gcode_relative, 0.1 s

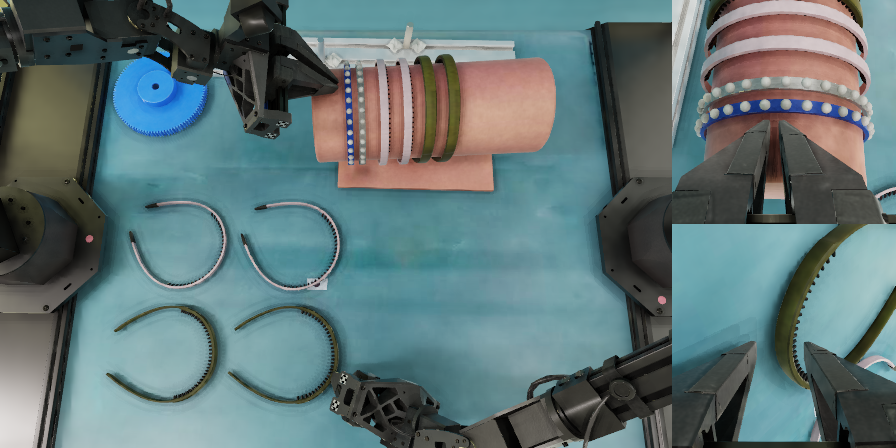R -194 2 29, 24 64 -73, 21 70 68, 27. L 152 25 211, 5 -84 -54, -100 -5 -1, 0. Camera -149 2 690, 26 3 -96, 1 -100 -2

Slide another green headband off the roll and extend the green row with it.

T1 G91 G1 X0.0 Y0.2 Z0.3 A0.0 B0.0 C0.0 S26.9
T2 G91 G1 X0.0 Y0.0 Z0.0 A0.0 B-0.1 C-0.2 S0.0
